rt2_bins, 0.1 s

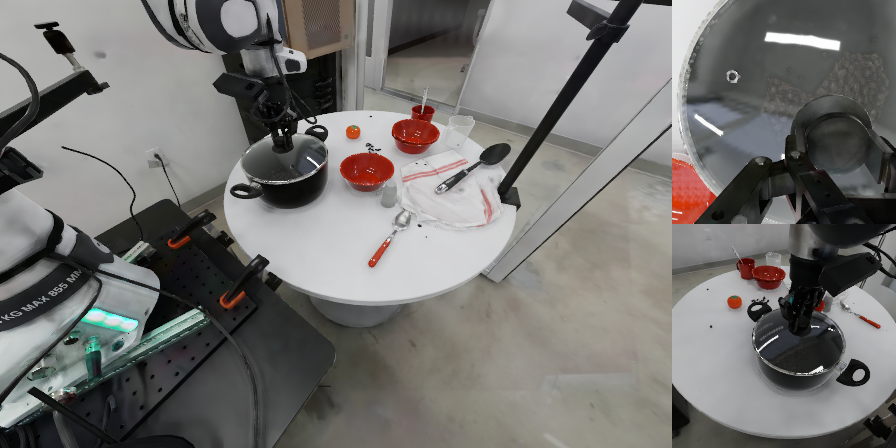R 477 106 149, -1 1 -100, -4 100 1, 44. Camera 129 -381 472, 49 43 -76, 63 -78 -4

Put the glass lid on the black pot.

0 128 128 128 128 128 128 225
